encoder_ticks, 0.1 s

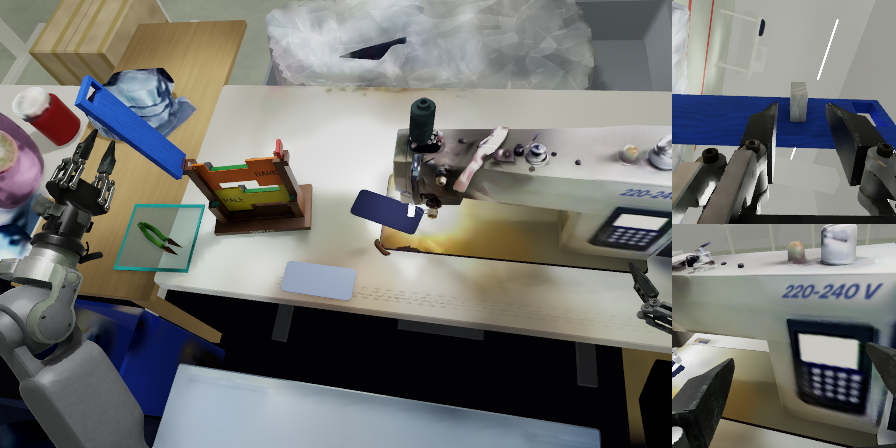R joints -98 65 72 134 39 -33 -24, 421 -338 220, 93 24 -27, 25 -97 -1, 88. L joints 54 -62 -69 -106 -144 18 -46, 564 505 344, 100 -7 3, -1 24 97, 33. Camera 154 -2 870, 44 18 -88, 8 -98 -16
935,2784,2871,3569,2490,1672,1775,88,2662,1341,1261,839,410,2254,1530,33

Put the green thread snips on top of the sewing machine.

935,2784,2871,3569,2490,1672,1775,88,2682,1335,1241,822,398,2260,1523,34
